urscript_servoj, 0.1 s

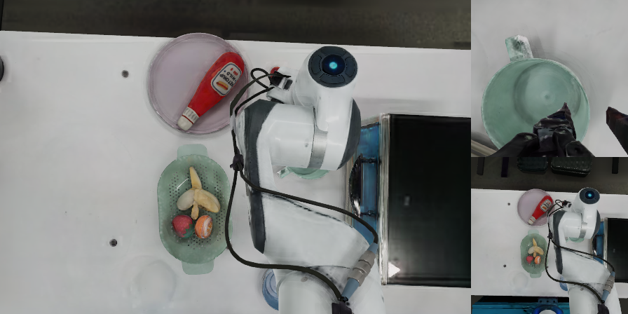R joints -16 34 5 -100 -11 127 -114, 615 -152 128, -11 -5 -99, 93 35 -12, 34. Camera 509 24 1058, 4 -3 -100, 2 -100 3
servoj([-0.2835, 0.5961, 0.0876, -1.7375, -0.1913, 2.2183, -1.9935])
rq_move(150)

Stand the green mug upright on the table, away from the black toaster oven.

servoj([-0.2844, 0.6193, 0.0879, -1.7005, -0.1963, 2.1997, -2.0117])
rq_move(149)
